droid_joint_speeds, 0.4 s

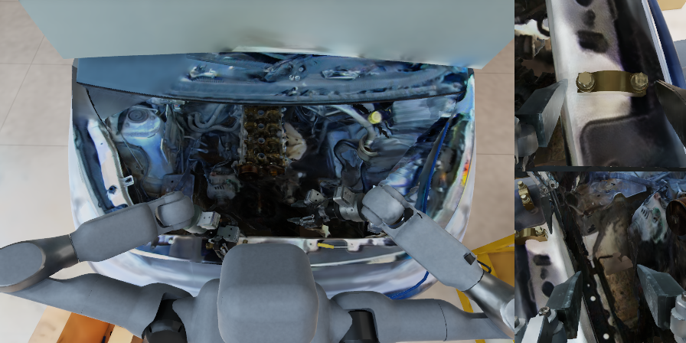R joints -65 -10 50 132 80 -42 -41, 314 -94 1038, 18 68 -71, 97 -25 0, 48. L joints 95 27 -65 -136 -68 19 44, 226 61 942, -13 -60 -79, -98 20 1, 71. Camera -32 22 1986, 46 0 -89, 1 -100 1

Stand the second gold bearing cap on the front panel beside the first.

[0.00, 0.00, 0.00, 0.00, 0.00, 0.00, 0.00, 0.44, -0.39, -0.15, -0.09, 0.10, -0.13, 0.19, 0.45, 0.19]
